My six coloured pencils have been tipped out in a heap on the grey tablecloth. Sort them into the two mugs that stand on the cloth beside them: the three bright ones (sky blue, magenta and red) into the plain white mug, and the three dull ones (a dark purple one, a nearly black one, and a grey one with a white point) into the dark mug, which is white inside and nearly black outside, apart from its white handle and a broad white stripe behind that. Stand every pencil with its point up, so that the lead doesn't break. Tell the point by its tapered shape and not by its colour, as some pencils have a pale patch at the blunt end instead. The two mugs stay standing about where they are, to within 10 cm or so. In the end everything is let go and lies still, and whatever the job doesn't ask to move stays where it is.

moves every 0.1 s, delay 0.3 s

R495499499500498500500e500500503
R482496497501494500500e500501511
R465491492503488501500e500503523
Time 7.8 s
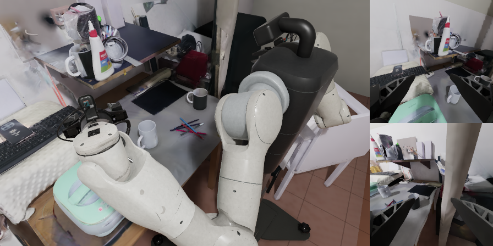C543 R580625497408525532533502594083e640639406 L432595364458528587590497544082e517625286

R449487485504481501500e500503533
R439485478506476499500e500501544
R435485469507473497500e499498550
R435487460507471495500e497493554
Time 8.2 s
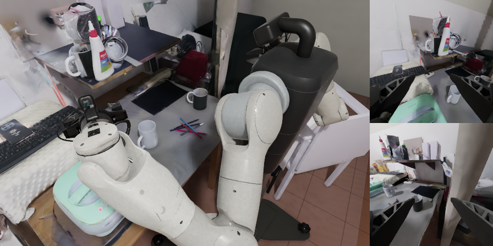C543 R571622495405524521522500598083e640639412 L432595364458528587590497544082e517625286

R441492452508470493500e496488557
R451499448509470490500e495482556
R463506448510471487500e495476555
R475514451511474485500e495471551
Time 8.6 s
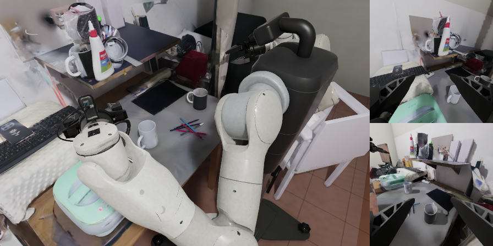C543 R545617482405529487483490598083e640637432 L432595364458528587590497544082e517625286

R487520457510477484500e496468545
R498524464509480483500e497466539
R506526474509484483500e498466532
R511525482508487484500e499468525
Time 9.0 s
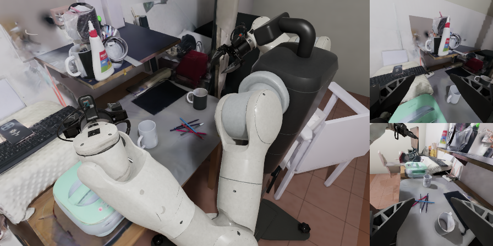C543 R532621462424550458445485582083e639627454 L432595364458528587590497544082e517625286

R513520489507491487500e499473519
R512515494505494490500e500479512
R508509496503496494500e500488507
R503504498501498497500e499495503
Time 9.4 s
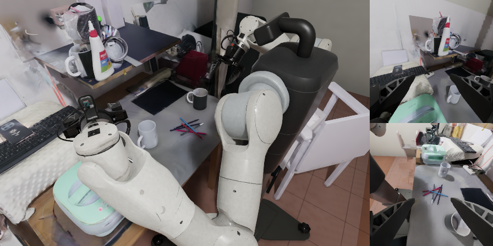C543 R534631452448571452426491566083e638614466 L432595364458528587590497544082e517625286

hold
hold
hold
hold
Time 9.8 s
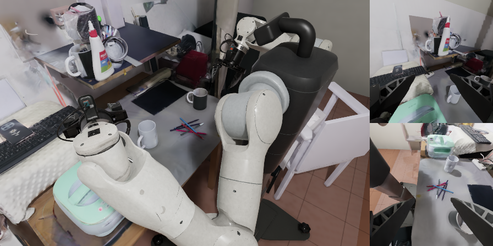C543 R537635451456576452422494562083e638609469 L432595364458528587590497544082e517625286

Re500501500
R498500499499500500500e498502500
R494500497498500501500e495504501
R490500495497499502500e492506502
R487500493497498502500e489507504
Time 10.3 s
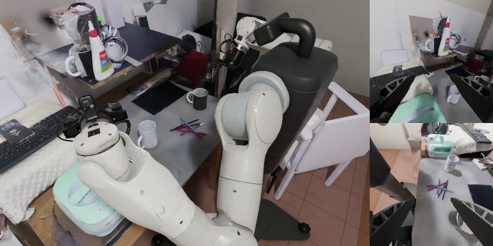C543 R537635451456576452422495562083e637610469 L432595364458528587590497544082e517625286

R484499491497497503500e485507506
R481499489497496503500e482508507
R480499487497495503500e479507508
R478499485498494502500e476506509
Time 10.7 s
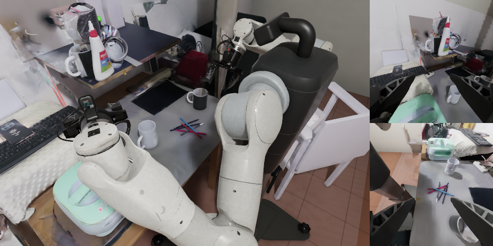C543 R533635449456573448421496561083e634611471 L432595364458528587590497544082e517625286

R477500483498493502500e472504511
R476500481499492502500e470502511
R477501480500491501500e468499512
R477502479501491500500e466495513
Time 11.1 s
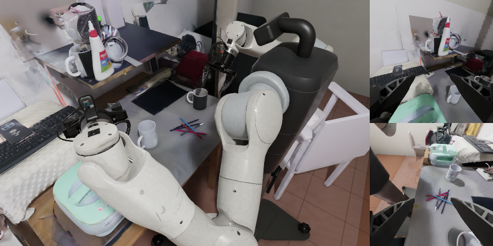C543 R525635443458570442417496555083e625614474 L432595364458528587590497544082e517625286

R478503480503491499500e464490513
R480505481505490498500e464486513
R483507483507490498500e464482512
R485509486509490497500e465478511
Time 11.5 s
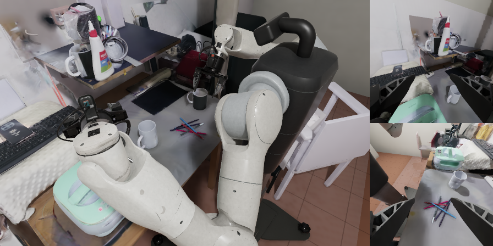C543 R516636435465570437411496545083e612613479 L432595364458528587590497544082e517625286

R487511490510491496500e466475509
R488512496512492496500e468472508
R491513502513493496500e472469506
R493514508514494496500e475468504
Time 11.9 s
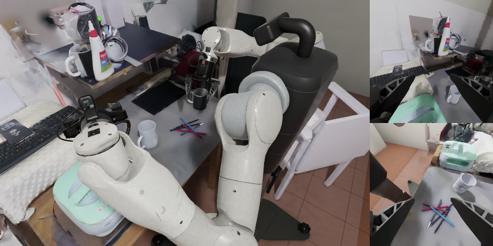C543 R509639428477577441405496532083e598606483 L432595364458528587590497544082e517625286

R494514513514495496500e477467502
R495512518514496496500e480467501
R496510522514498496500e483468499
R497508523514499496500e486471498
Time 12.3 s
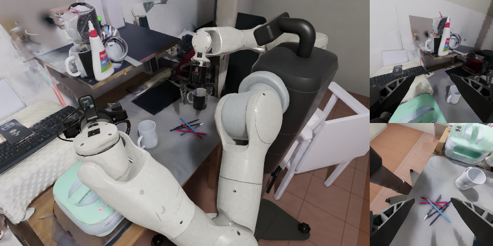C543 R506645430487588454403498522083e587594486 L432595364458528587590497544082e517625286

R498506524513499497500e489474497
R498504523511500498500e492477497
R498502520509500498500e494481497
R499501514506500499500e495486498
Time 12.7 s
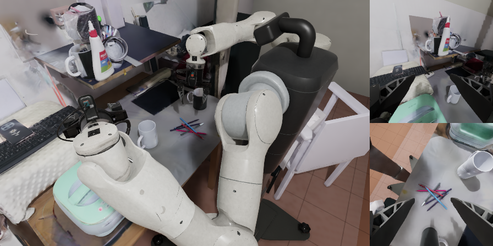C543 R505649438494596471402500519083e581582485 L432595364458528587590497544082e517625286

R500500508504500500500e498492499
R500500504e499497499
hold
hold
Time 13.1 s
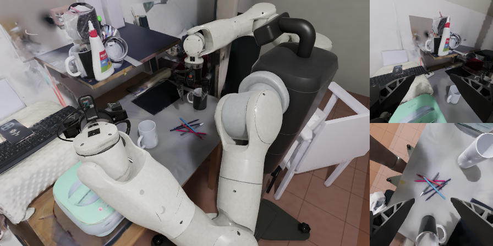C543 R505650446496598483402500520083e579575484 L432595364458528587590497544082e517625286

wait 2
R499501498499498500500e497500499
R498505496498495499500e494501498
R497510494497492499500e491503497
R498516491496488498500e488504496
R499521489495485497500e485506495
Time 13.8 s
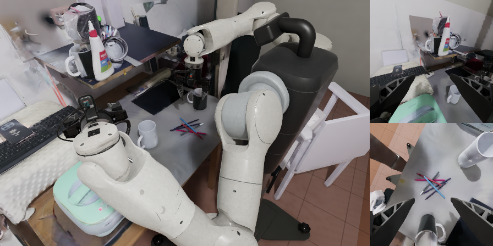C543 R504651446497598482402500517083e578574484 L432595364458528587590497544082e517625286

R499523487493483497500e483507494
R501524486492481497500e482508493
R502524487492481498500e482508492
R503523487492481498500e482508492
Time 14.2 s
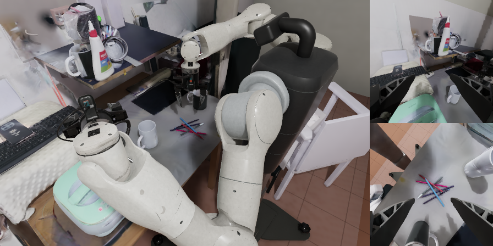C543 R503657442503597476400502498083e573576483 L432595364458528587590497544082e517625286

R504522488492482498500e482508491
R505521488493483498500e483508491
R505518491493485498500e485508492
R505514492494487498500e488507493
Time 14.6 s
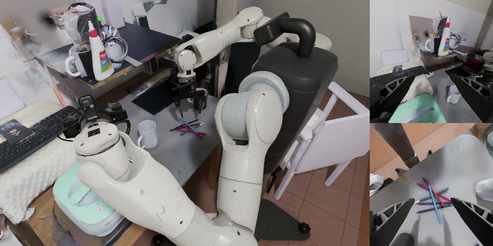C543 R504666436513593467405502469083e566578480 L432595364458528587590497544082e517625286

R504511495496491499500e491505495
R503507496497495499500e495503497
R502503498e498502499
R501502499
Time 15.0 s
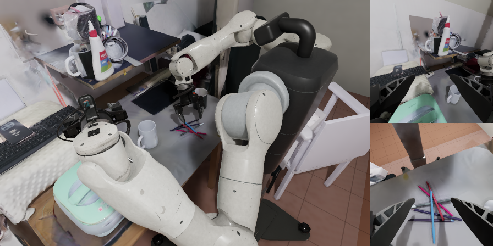C543 R505672432522590463414500449083e560581476 L432595364458528587590497544082e517625286

hold
hold
hold
hold
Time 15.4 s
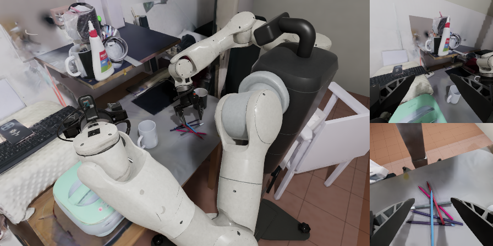C543 R506673432524589462415500447083e559581476 L432595364458528587590497544082e517625286

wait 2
R501504499500500500460
R501508498500500500460
R501510498500500500460
R501510498500500500468
R501509499500500500480
R501507499500500500493
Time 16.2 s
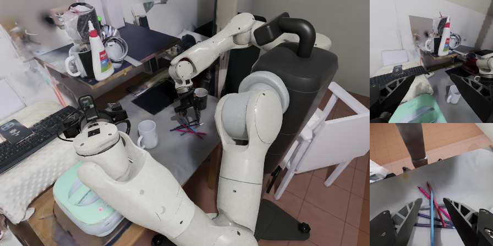C543 R506675431524589461415500447043e559583476 L432595364458528587590497544082e517625286

R501506499
R500506498
R500506498e497499498
R500505499
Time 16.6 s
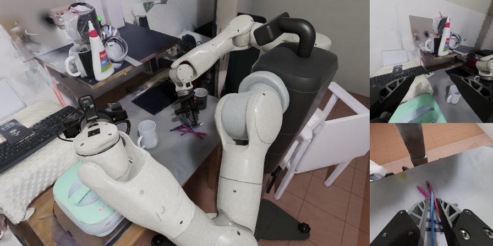C543 R507678431524589462415500447018e558584475 L432595364458528587590497544082e517625286

R500504501
R499503501
R500503500
R500504499
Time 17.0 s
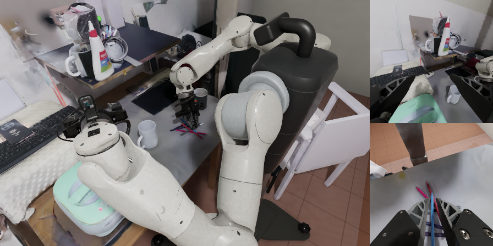C543 R507681430525589461415500447018e557585475 L432595364458528587590497544082e517625286

R500504499
R501504499
R501504499
R500504499
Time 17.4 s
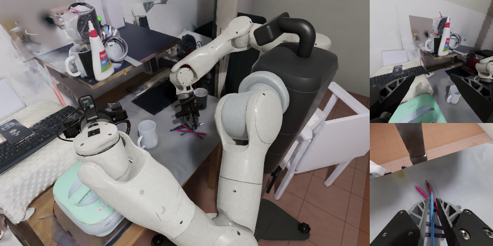C543 R507682430524589462415500447018e557585474 L432595364458528587590497544082e517625286

R500504499
R500503500
R500503500
R500503499
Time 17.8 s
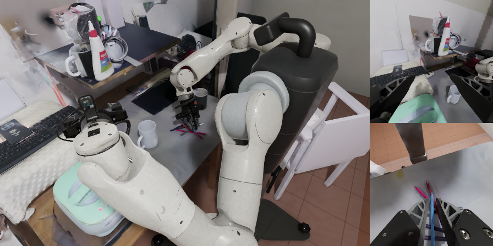C543 R507683429524589461416500447018e557586474 L432595364458528587590497544082e517625286

hold
hold
hold
hold
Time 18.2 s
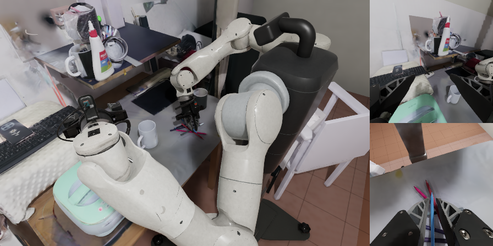C543 R507684429524589461415500447018e557587474 L432595364458528587590497544082e517625286

R500500500500500500482
R500500500500500500482
R500500500500500500495
R500500500500500500495
R500500500500500500495
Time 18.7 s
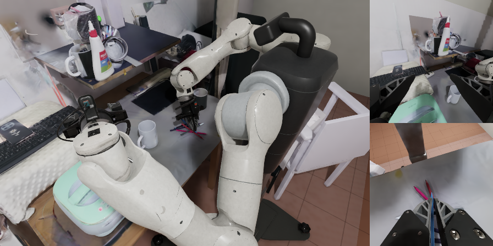C543 R507684429524589461415500447006e557586474 L432595364458528587590497544082e517625286

hold
R498490496499501501495e502495502
R495464483496503502495e507482506
R493435471492505504495e513468509
R497420465491504504495e517461510
R505425468493502503495e518464508
R507449478496501503495e514475505
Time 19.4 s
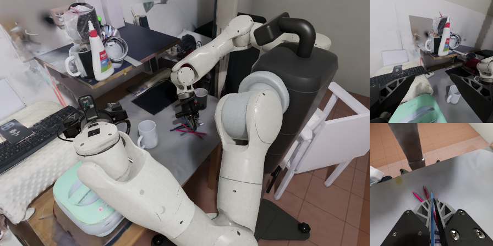C543 R507675424522587456414497450006e559583475 L432595364458528587590497544082e517625286

R504478492e507489502
R500494499
R499498500
R499498500
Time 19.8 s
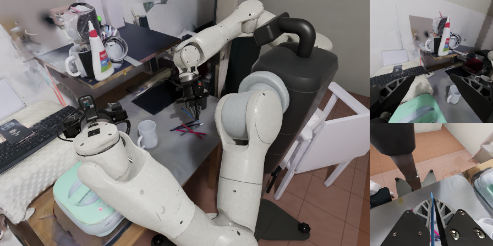C543 R508652413517584448412489454006e564571478 L432595364458528587590497544082e517625286

R499498500
R498498501
R499498501
hold
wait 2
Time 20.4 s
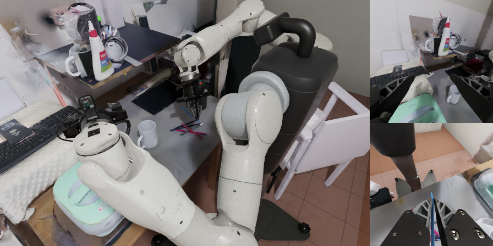C543 R508651413517584448412489454006e565571478 L432595364458528587590497544082e517625286

hold
R495498493497501500495e498504500
R482494476489506502495e495514500
R464487455479513505495e493528499
R448477444470520506495e492541498
R434466446464525505495e493550495
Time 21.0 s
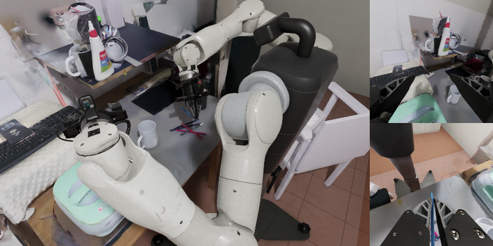C543 R506649411515582444411486456006e564573478 L432595364458528587590497544082e517625286

R424458460460531503495e495557492
R419458483460535500495e500559489
R421466509462537497495e504557486
R429479529465536494495e507553484
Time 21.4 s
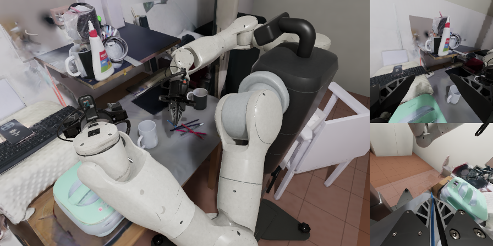C543 R482637390486549414406467497006e562588477 L432595364458528587590497544082e517625286

R443494541470532492495e509545484
R459505540477525493495e508534486
R477508526486515495495e505521490
R492505510495505498495e502509495
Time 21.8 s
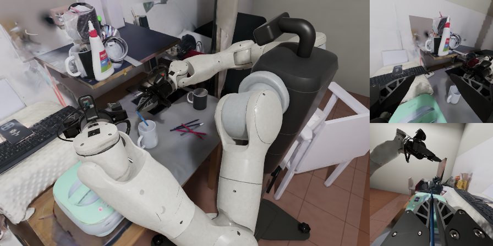C543 R451623396441505420420485558006e563609472 L432595364458528587590497544082e517625286

R499502501
R500501499
R500502499
R500502499
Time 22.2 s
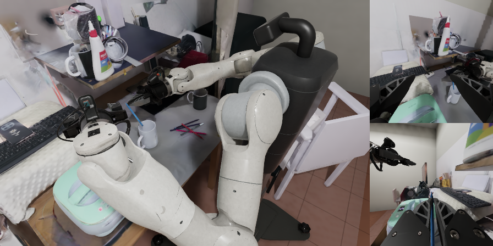C543 R442625405427496432432500573006e565617469 L432595364458528587590497544082e517625286

R500502499
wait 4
R502518504499500500495e502505498
R509558514e506514493
R520592520e509521490
R522583517501501497495e509518491
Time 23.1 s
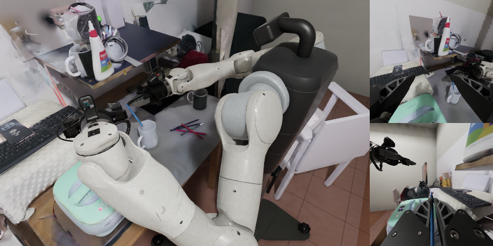C543 R442626405427495432432500573006e565618468 L432595364458528587590497544082e517625286

R512541507e505509496
R503509502
hold
hold
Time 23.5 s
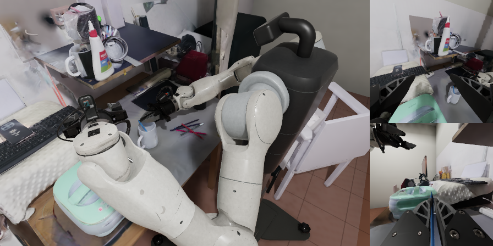C543 R449653411427496432432501573006e567624465 L432595364458528587590497544082e517625286

hold
R500499500500500500514
R500499500500500500512
R500499500500500500508
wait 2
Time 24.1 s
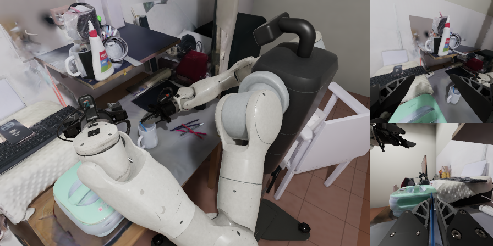C543 R449654411427496432432501573012e568624465 L432595364458528587590497544082e517625286

hold
R501496490502497500500e497496501
R506485464509489501500e489487504
R517475434517479503500e481474507
R532471416524472505500e474463508
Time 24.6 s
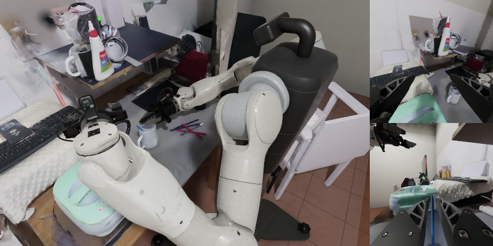C543 R449654411427496431431501573017e567623465 L432595364458528587590497544082e517625286

R548482416530470505500e473455508
R558495430533471506500e475451506
R559506450532475506500e480454503
R549511472526481506500e486461501
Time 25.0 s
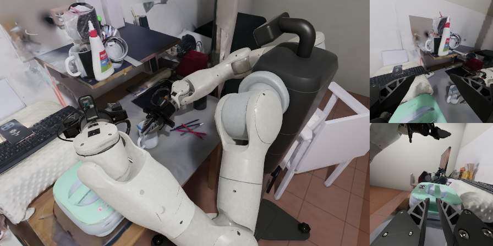C543 R458647384451517415413482546017e560613468 L432595364458528587590497544082e517625286

R531509486516488504500e491475500
R512505496507495501500e496489500
R503501499
hold
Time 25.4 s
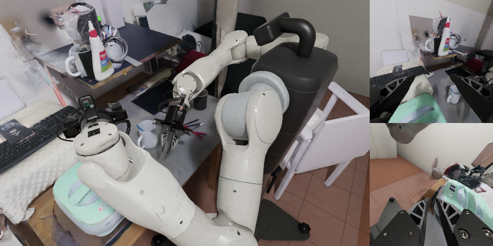C543 R479649366476549416407464506017e553597469 L432595364458528587590497544082e517625286

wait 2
R505504499503498501500e499497500
R517514497510494502500e494487497
R531527499520488504500e488472494
R542538509530483506500e484459489
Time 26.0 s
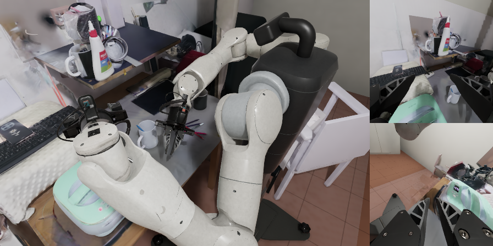C543 R481650366477552418407463502017e552593469 L432595364458528587590497544082e517625286

R547546529537480508500e484449484
R547547551541479509500e486443480
R541542573544480509500e490440475
R533530588542482509500e495442472
